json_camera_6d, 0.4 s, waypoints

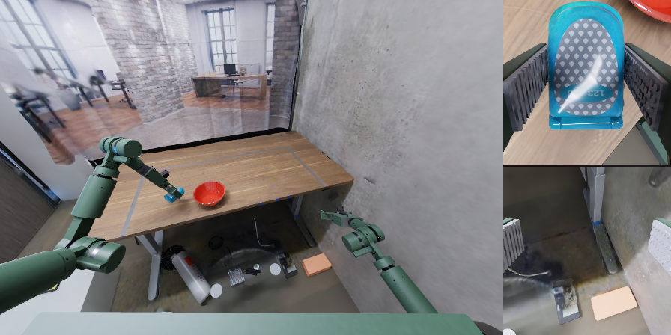R 426 247 900, 1 7 100, 100 2 -1, 85. L -368 125 789, 22 57 79, 83 31 -46, 51. Base. Camera 676, 0 -79 -61
{"right": {"position": [0.426, 0.247, 0.900], "rotation": [0.020, -0.997, 0.069, 1.000, 0.020, -0.009], "gripper": 0.085}, "left": {"position": [-0.368, 0.125, 0.789], "rotation": [0.506, -0.762, 0.403, 0.833, 0.312, -0.457], "gripper": 0.051}, "base": [0.000, 0.000, 0.000]}

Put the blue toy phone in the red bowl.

{"right": {"position": [0.426, 0.248, 0.900], "rotation": [0.020, -0.997, 0.069, 1.000, 0.020, -0.009], "gripper": 0.085}, "left": {"position": [-0.228, 0.094, 0.831], "rotation": [0.555, -0.739, 0.383, 0.803, 0.355, -0.479], "gripper": 0.045}, "base": [0.000, 0.000, -0.002]}
